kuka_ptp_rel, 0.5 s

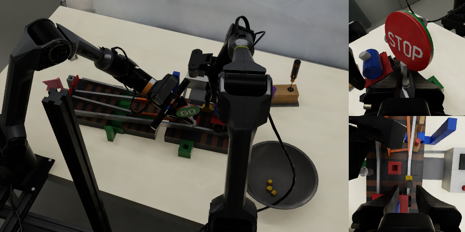R joints 14 115 -88 18 65 -90, 373 -105 124, -3 26 -96, 98 18 2, 28. L joints -34 119 -61 85 -56 -18, 271 -89 116, -9 -92 -37, -91 23 -35, 12. Camera -360 -317 960, 57 25 -78, 40 -92 0

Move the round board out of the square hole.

R: PTP_REL {A1 0.00, A2 1.10, A3 -0.90, A4 0.18, A5 0.00, A6 -0.10}
R: GRIP(28.5)
L: GRIP(0.0)
